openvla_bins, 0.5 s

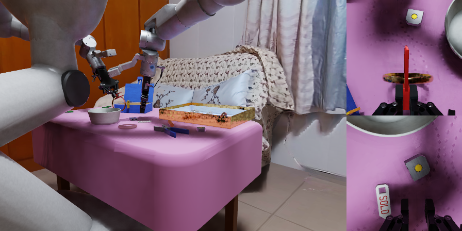R -120 -28 915, -19 90 39, -13 -41 90, 18. L -247 -88 1006, 53 83 -19, -68 28 -68, 7. Camera 180, -1 -98 -17

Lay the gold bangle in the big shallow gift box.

112 115 143 175 123 182 68 128 127 128 128 128 128 0
